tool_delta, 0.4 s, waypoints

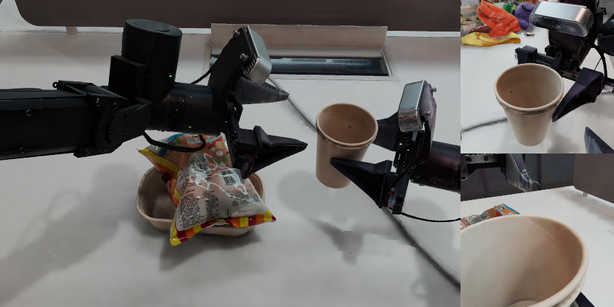R 154 453 433, -91 10 40, 40 3 92, 68. L 69 399 426, 95 26 15, 16 -2 -99, 87. Camera 599, 0 73 68, 100 0 0

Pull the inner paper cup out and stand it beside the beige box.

R500500500500500500498 L509502568500500500501
